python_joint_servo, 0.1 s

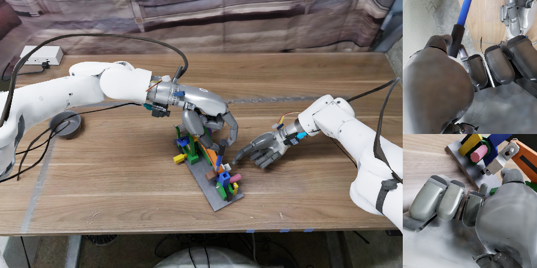R joints 5 -26 -88 -29 49 -19 72, 504 -89 62, -60 80 -3, -15 -8 99, 32, tips -44 -140 236, -41 -183 236, -14 -141 137, 7 -140 130, 21 -146 122. L joints -32 34 118 -65 -30 -62 -21, 434 -31 248, -53 -26 -81, 47 -88 -3, 15, tips -55 158 216, -57 182 217, -25 149 131, -6 151 126, 10 156 118. Camera 37 28 877, 57 -1 -82, -3 -100 0
right.servo_j([0.093, -0.446, -1.530, -0.513, 0.853, -0.331, 1.253])
right.gripper.move(0.032)
right.move_thumb(-0.044, -0.140, 0.236)
right.move_index(-0.041, -0.183, 0.236)
right.move_middle(-0.014, -0.141, 0.137)
right.move_ring(0.007, -0.140, 0.130)
right.move_little(0.021, -0.146, 0.122)
left.servo_j([-0.553, 0.593, 2.057, -1.131, -0.527, -1.085, -0.365])
left.gripper.move(0.015)
left.move_thumb(-0.055, 0.158, 0.216)
left.move_index(-0.057, 0.182, 0.217)
left.move_middle(-0.025, 0.149, 0.131)
left.move_ring(-0.006, 0.151, 0.126)
left.move_little(0.010, 0.156, 0.118)

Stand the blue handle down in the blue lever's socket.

right.gripper.move(0.034)
right.move_thumb(-0.043, -0.140, 0.236)
left.servo_j([-0.518, 0.551, 2.042, -1.064, -0.554, -1.129, -0.383])
left.gripper.move(0.000)
